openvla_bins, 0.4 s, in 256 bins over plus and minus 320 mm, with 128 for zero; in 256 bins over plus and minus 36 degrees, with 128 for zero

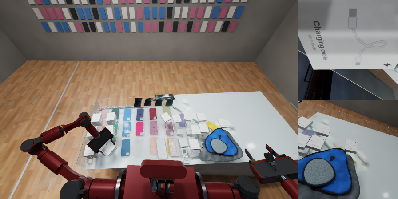R 549 257 659, 4 -43 90, 95 -28 -18, 92. L -305 364 967, 31 76 56, 60 -62 50, 92. Camera 1017, -2 -65 -76

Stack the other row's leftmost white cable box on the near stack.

128 128 128 128 128 128 254 128 125 123 128 128 128 255
